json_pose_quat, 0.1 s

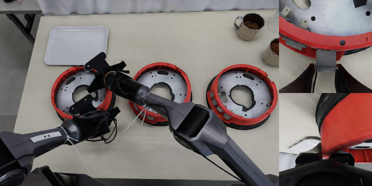R 402 224 60, 51 49 -71, -69 72 0, 11. L 211 212 59, 25 23 -94, 63 -78 -3, 24. Camera 0 1 853, 38 8 -92, 6 -100 -7
{"right": {"position": [0.402, 0.224, 0.060], "rotation": [0.352, -0.344, 0.859, 0.143], "gripper": 0.011}, "left": {"position": [0.211, 0.212, 0.059], "rotation": [0.070, -0.929, -0.325, -0.161], "gripper": 0.024}}

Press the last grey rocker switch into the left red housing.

{"right": {"position": [0.400, 0.222, 0.049], "rotation": [0.344, -0.348, 0.861, 0.140], "gripper": 0.000}, "left": {"position": [0.215, 0.209, 0.060], "rotation": [0.067, -0.928, -0.328, -0.162], "gripper": 0.017}}
